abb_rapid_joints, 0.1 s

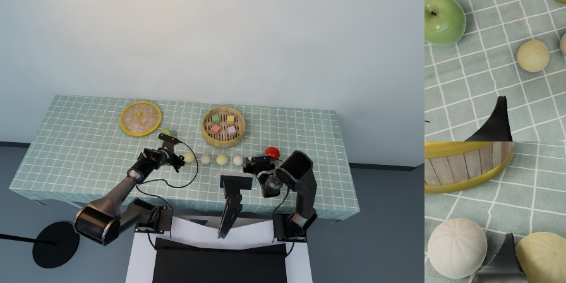R joints 45 114 -16 33 -61 3, 293 -147 23, 83 18 -53, 20 -98 -1, 63. L joints -20 60 -32 -1 37 0, 228 218 137, 44 -16 -88, -33 -94 1, 64. Camera -168 43 1024, 48 2 -88, 6 -100 1
T_ROB_R: MoveAbsJ [44.8,114.1,-15.6,33.5,-60.7,2.6], vmax, fine, tool0;
T_ROB_R: g_MoveTo 63.0;
T_ROB_L: MoveAbsJ [-20.0,60.1,-32.0,-0.6,36.8,0.3], vmax, fine, tool0;
T_ROB_L: g_MoveTo 63.7;

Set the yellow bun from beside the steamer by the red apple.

T_ROB_R: MoveAbsJ [45.2,109.6,-13.8,34.7,-58.1,0.9], vmax, fine, tool0;
T_ROB_R: g_MoveTo 63.5;
T_ROB_L: g_MoveTo 64.7;
